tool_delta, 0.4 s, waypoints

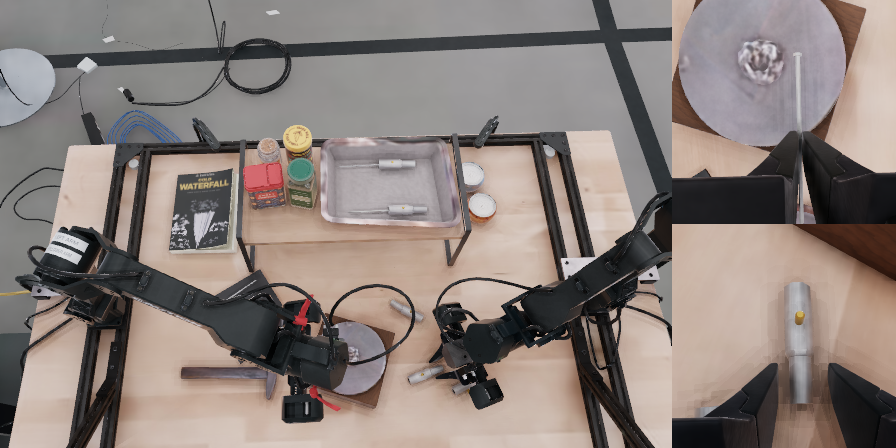R 189 1029 179, -59 78 -21, -35 -1 94, 25. L -34 935 164, 33 94 2, 4 1 -100, 2. Camera 1046, 0 91 42, 100 0 0

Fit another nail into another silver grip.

R498499501500500500475 L500500500500500500498
